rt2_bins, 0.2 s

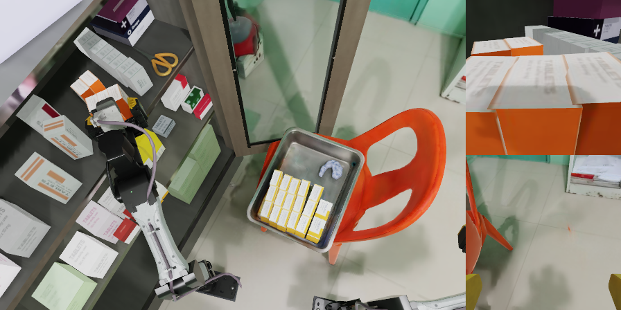R 275 -498 299, 84 3 -54, 2 -100 -3, 94. L 337 481 514, 79 60 -6, 61 -80 0, 85. Camera -19 -5 1251, 36 19 -91, 23 -97 -11

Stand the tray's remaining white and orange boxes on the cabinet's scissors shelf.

0 128 128 128 128 128 128 0 128 128 128 128 128 128 39
